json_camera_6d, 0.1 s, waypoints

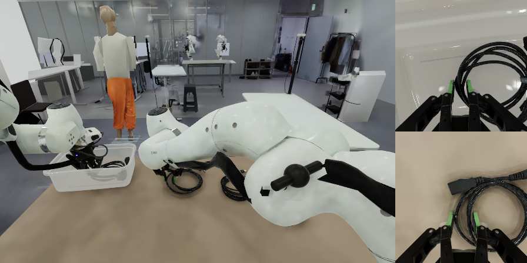R -120 206 855, 3 79 61, 100 2 -7, 37. L -472 184 877, 0 79 61, 100 -3 5, 24. Camera 578, 0 -90 -43
{"right": {"position": [-0.120, 0.206, 0.855], "rotation": [0.073, -0.611, 0.789, 0.997, 0.024, -0.074], "gripper": 0.037}, "left": {"position": [-0.472, 0.184, 0.877], "rotation": [-0.054, -0.613, 0.788, 0.999, -0.029, 0.046], "gripper": 0.024}}

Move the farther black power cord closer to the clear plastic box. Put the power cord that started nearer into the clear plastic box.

{"right": {"position": [-0.120, 0.211, 0.858], "rotation": [0.073, -0.610, 0.789, 0.997, 0.030, -0.070], "gripper": 0.061}, "left": {"position": [-0.472, 0.192, 0.881], "rotation": [-0.052, -0.613, 0.788, 0.999, -0.024, 0.048], "gripper": 0.048}}
